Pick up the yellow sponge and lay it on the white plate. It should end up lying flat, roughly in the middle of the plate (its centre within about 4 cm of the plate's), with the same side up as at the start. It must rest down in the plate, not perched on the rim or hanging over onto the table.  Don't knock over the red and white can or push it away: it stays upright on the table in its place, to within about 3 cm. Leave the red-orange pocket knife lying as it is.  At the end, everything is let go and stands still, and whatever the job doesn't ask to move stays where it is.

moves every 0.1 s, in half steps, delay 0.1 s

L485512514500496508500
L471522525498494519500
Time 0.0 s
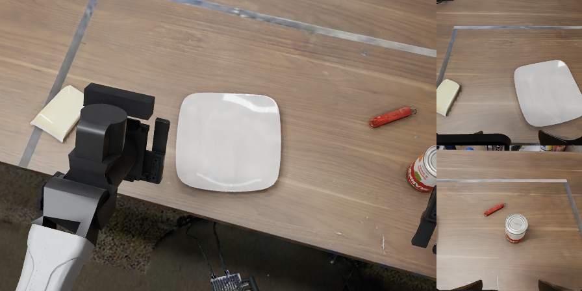C571 R593709294520566572597498475074 L472712325517570570597500476074

L448552549497492548487
L426580569495490575487
L417594573493490598485
L415596567491494611495
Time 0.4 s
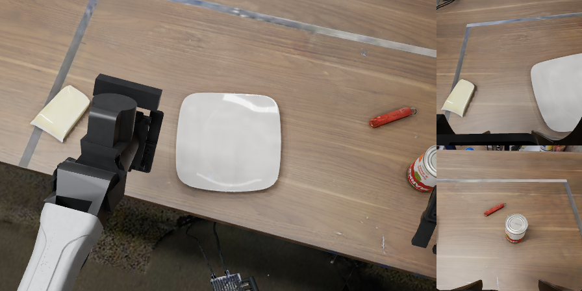C571 R593709294520566572597498475074 L466719332500573569596520479056

L415594557485494617483
L412592552477494621500
L407590551472490616481
L407588551469486610500
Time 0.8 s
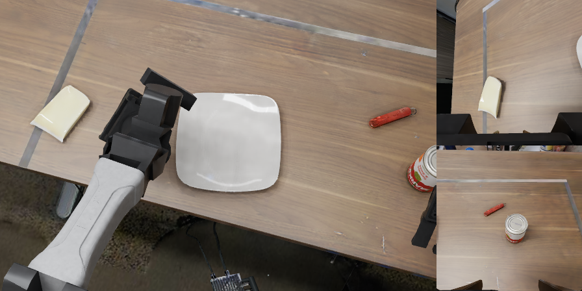C571 R593709294520566572597498475074 L456736342461569562572564474034

L416572547475484584492
L429554546483484558508
L442528534493486532500
L453514528498488519500
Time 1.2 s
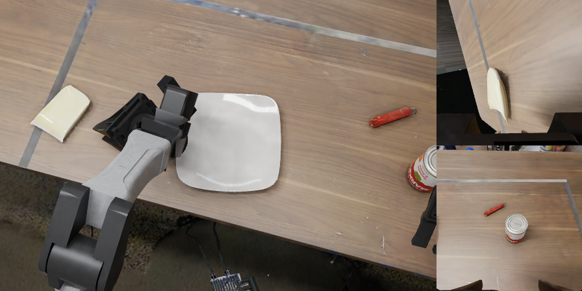C571 R593709294520566572597498475074 L446752348434557548544582464027

L473508515499492513500
L487510507496496509500
L494512499496498507500
L495514497494500508500
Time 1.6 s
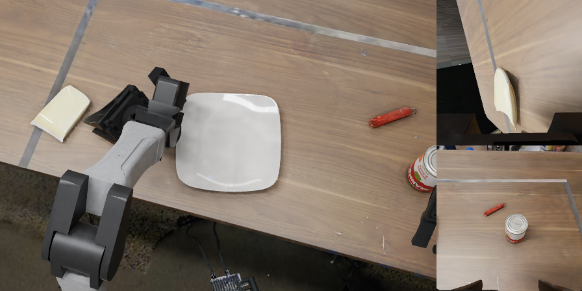C571 R593709294520566572597498475074 L442752351430554547542584467027

L495514495494500508500
L495514495493500506500
L495514495495500505500
L497510497
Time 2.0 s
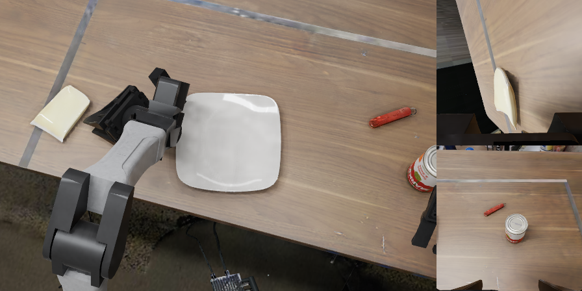C571 R593709294520566572597498475074 L441753351429553546541585466027

L497504497
L499504496
L499504496
L499504496
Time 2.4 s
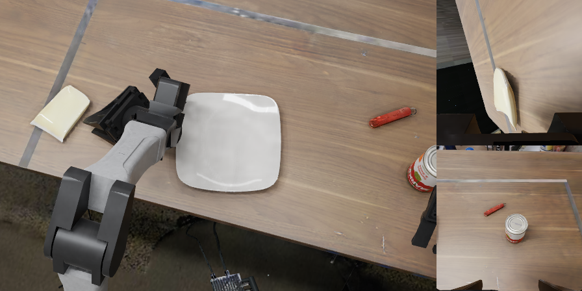C571 R593709294520566572597498475074 L441753351428552546540585466027

L499504496
L499504496
L499504496
hold
hold
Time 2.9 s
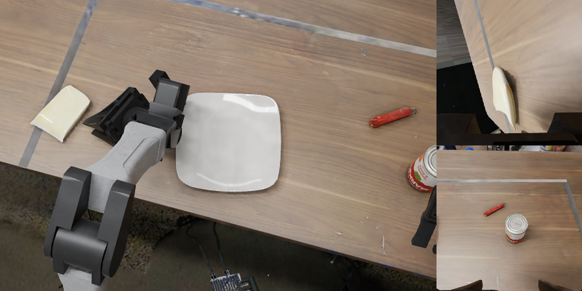C571 R593709294520566572597498475074 L441754351428552545540585465027

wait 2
L501500514501498498500
L502502526503498497500
L499504539505496497500
L495504547507494496500
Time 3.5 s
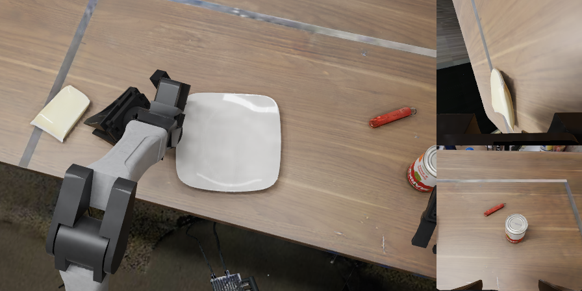C571 R593709294520566572597498475074 L441755352428552545539585465027

L491504547507494496500
L488506546507494496500
L488508536506494499500
L489508531504494499500
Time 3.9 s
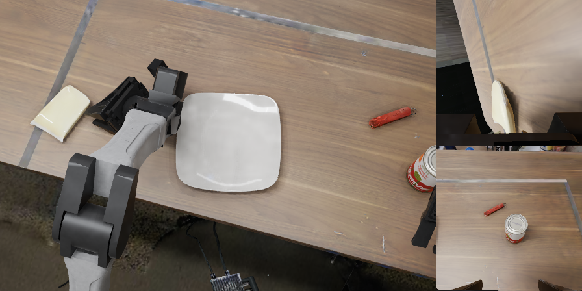C571 R593709294520566572597498475074 L440757358427552544541585468027

L490506527504496499500
L488502526506494499500
L484500520504494499500
L482500521505494497500
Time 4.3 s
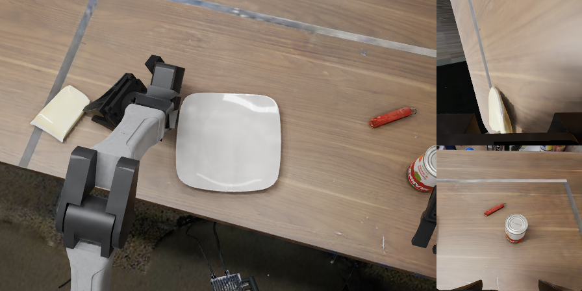C571 R593709294520566572597498475074 L438760361426552543541585469027

L479502517503494497500
L477504516503494497500
L477506518503494497500
L477508518503494497500
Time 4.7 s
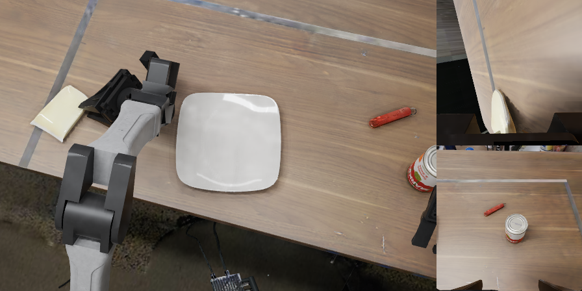C571 R593709294520566572597498475074 L436760363424551542542586471027

L477508518503494495500
L477508516503494495500
L480508513503494495500
L484508512503496495500
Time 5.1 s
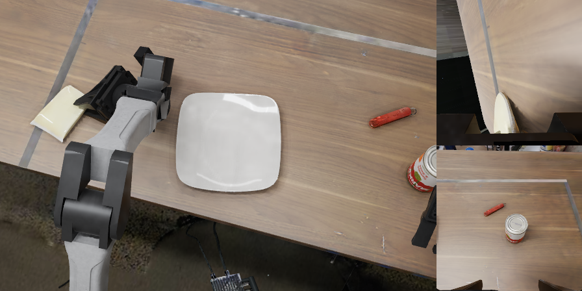C571 R593709294520566572597498475074 L433760364423550540542587473027

L490508511503498493473
L494508510501498494473
L496506509503498493485
L500502510503500493494
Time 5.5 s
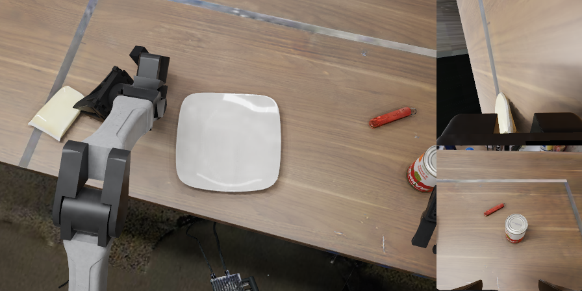C571 R593709294520566572597498475074 L431761365422550539542587473007

L502502510503500493494
L502502510503500493494
L502466510511500493494
L502434508517500494494
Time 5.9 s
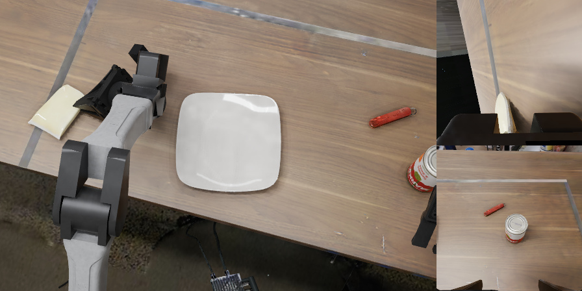C571 R593709294520566572597498475074 L431761366423550539543587475007

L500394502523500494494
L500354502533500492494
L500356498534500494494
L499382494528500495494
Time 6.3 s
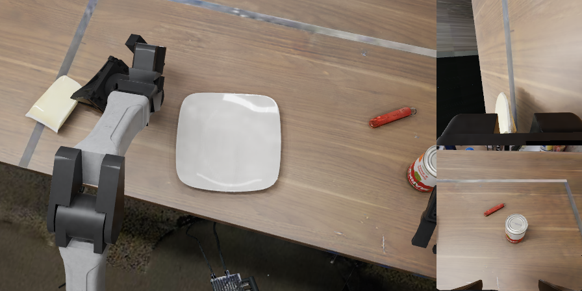C571 R593709294520566572597498475074 L432750367425549544546587482006

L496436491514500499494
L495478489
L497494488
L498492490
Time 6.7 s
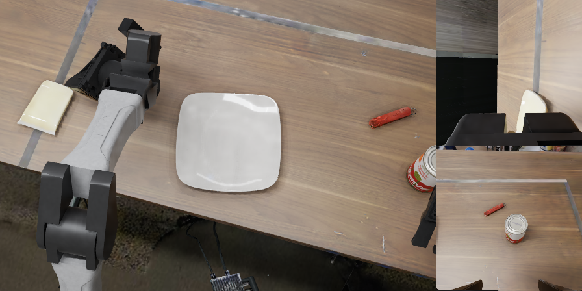C571 R593709294520566572597498475074 L432739368425546548547587490000

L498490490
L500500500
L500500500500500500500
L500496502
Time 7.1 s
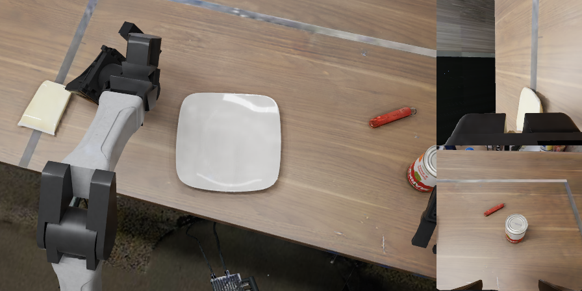C571 R593709294520566572597498475074 L432741367425547547547587488000

L500496502
L502498489498502500514
L503500477494502501507
L506524455481506505521
L511540444471510507509
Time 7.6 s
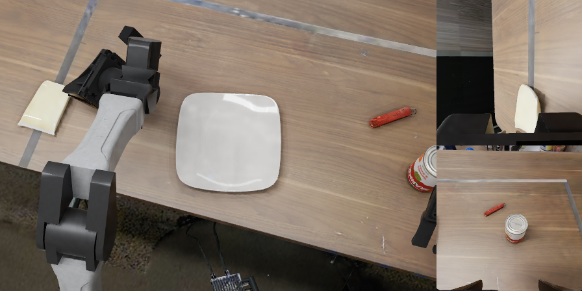C571 R593709294520566572597498475074 L431743364425548546547587486010

L508548447467510508522
L506548457468508505500
L503534479478506503505
L498528492486502503500
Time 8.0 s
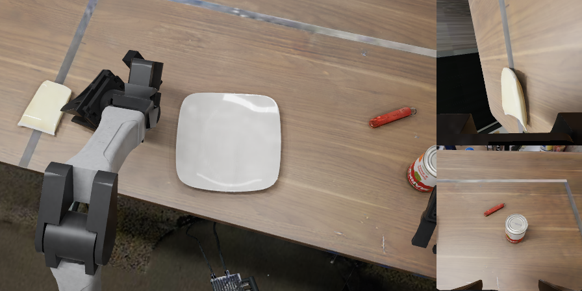C571 R593709294520566572597498475074 L431750356425552541544586472030

L499524496488502503500
L501524496490502502500
L503524497490502502500
L503522497490502502500
L503522497490502502500
L503522497490502502500
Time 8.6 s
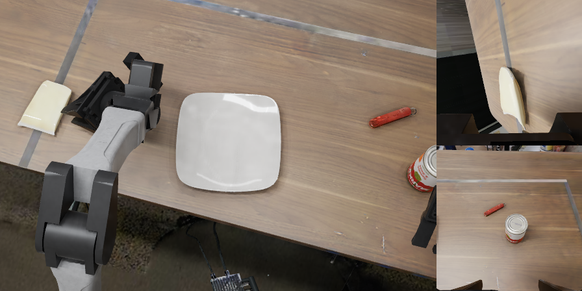C571 R593709294520566572597498475074 L431751356425552540543585471029

L503518497492502502500
L501508498
hold
hold
